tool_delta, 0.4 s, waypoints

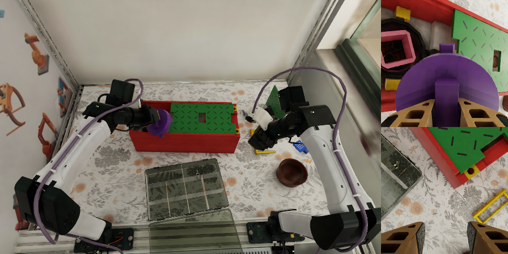R 224 643 378, -39 88 28, 60 1 80, 39. L -127 656 458, 47 76 45, 83 -55 7, 18. Camera 879, 1 84 54, 100 -1 0

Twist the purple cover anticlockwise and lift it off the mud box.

R500500500500500500501 L495536481462514532482
